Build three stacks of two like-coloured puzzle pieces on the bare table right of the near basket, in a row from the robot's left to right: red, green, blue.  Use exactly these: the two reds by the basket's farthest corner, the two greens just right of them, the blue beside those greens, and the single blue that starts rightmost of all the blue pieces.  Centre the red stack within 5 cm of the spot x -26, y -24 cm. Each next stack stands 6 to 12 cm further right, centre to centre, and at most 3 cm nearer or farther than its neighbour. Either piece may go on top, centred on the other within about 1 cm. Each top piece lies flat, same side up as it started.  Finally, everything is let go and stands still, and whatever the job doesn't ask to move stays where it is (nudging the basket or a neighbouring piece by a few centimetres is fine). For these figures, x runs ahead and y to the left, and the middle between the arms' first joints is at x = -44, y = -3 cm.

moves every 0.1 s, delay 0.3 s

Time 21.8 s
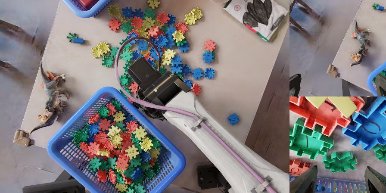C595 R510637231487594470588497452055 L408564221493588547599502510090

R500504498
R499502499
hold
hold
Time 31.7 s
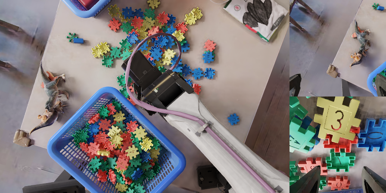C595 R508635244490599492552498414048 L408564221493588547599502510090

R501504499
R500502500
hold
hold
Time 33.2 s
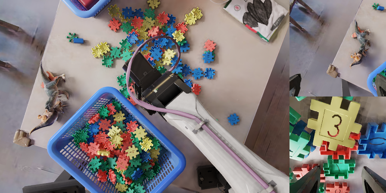C595 R509638243490599491552498414048 L408564221493588547599502510090

hold
hold
R501501501500500500482
R501501501500500500482
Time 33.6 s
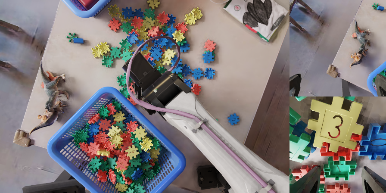C595 R509638243489599492552498414048 L408564221493588547599502510090

R501500500500500500490
R501500499500499500493
R500500499500499500493
R501500500500499500493
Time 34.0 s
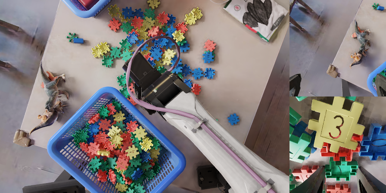C595 R508639243489599492552499414037 L408564221493588547599502510090

R500500500500500500504
hold
R500500499500499500490
hold
R500496500500500500504
R499492501
R502477502
R504463502500500500490
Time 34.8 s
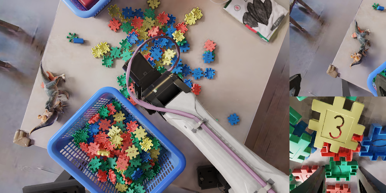C595 R508639243489599492552499415037 L408564221493588547599502510090

R524453494500499500490
R543447487501498501504
R566457476502497502500
R576472469501495501500
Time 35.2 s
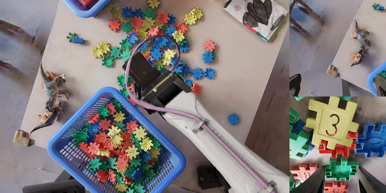C595 R509636243491599490553496415037 L408564221493588547599502510090

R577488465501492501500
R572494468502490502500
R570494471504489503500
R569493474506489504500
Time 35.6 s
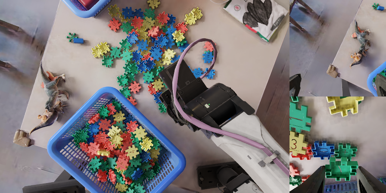C595 R531627234491599489553495416036 L408564221493588547599502510090

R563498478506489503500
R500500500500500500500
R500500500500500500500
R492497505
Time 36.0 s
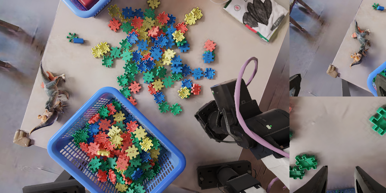C595 R556628222490599486557494418031 L408564221493588547599502510090

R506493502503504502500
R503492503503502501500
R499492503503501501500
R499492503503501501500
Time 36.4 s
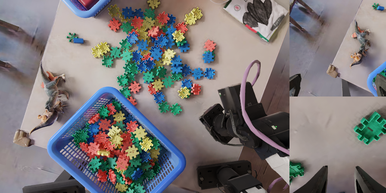C595 R559630220491598484558492419031 L408564221493588547599502510090

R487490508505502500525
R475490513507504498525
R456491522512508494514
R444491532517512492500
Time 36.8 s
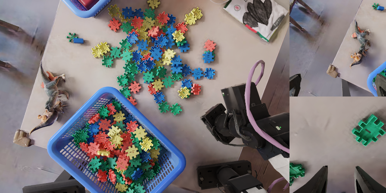C595 R559630220491598485557493418036 L408564221493588547599502510090

R448499534514514493500
R458506531511514495500
R478507523507512497500
R490503516505509498500
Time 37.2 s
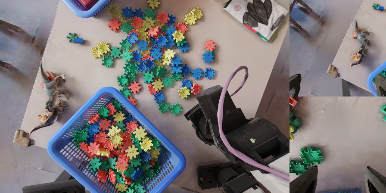C595 R545627224496600495558498418055 L408564221493588547599502510090

R495499511504506499500
R495498509503504500500
R495498508503502500500
R495498508503501500500
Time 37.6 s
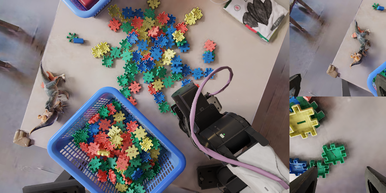C595 R539630228499600500550500413055 L408564221493588547599502510090

R496499507
R498500504
hold
hold
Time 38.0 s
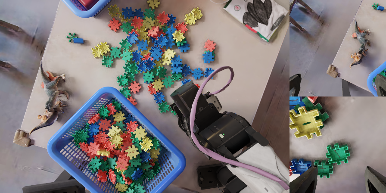C595 R538629230499600502548502412055 L408564221493588547599502510090

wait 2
R497507499498500500500
R494515498497499499500
R494520498497499499500
R495520499497499500500
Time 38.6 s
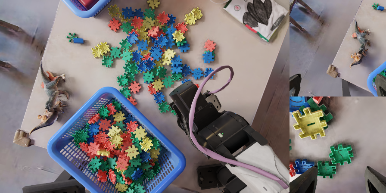C595 R538629231500600503548502412055 L408564221493588547599502510090

R497516500
R499516499
R500514497
R502513495
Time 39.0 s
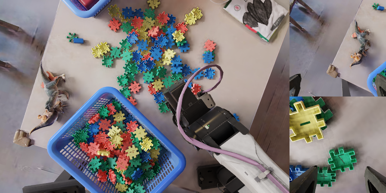C595 R536635231502600500549499413055 L408564221493588547599502510090

R502510494
R502507494
R503505493
R503505492
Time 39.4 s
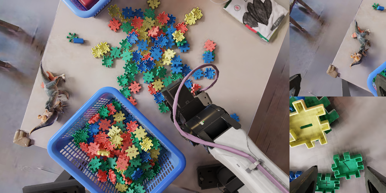C595 R535638232501600501549500413055 L408564221493588547599502510090

R504505492
R503504493
R503504493
R503503493
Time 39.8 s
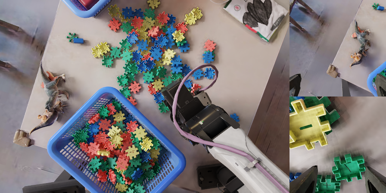C595 R535639232501600501549501413055 L408564221493588547599502510090

R503497492
R502490491
R502491491
R502491492
R501491495
R500491497
R500491498
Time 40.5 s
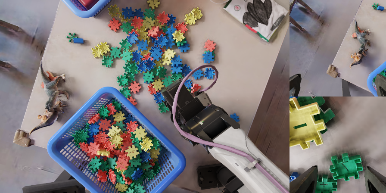C595 R536639230501600499549499413055 L408564221493588547599502510090

R500491498
R499492499
R499495499
hold
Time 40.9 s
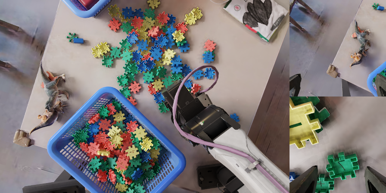C595 R536638230501600498549498413055 L408564221493588547599502510090

hold
R499499502
R499499502
R499500502
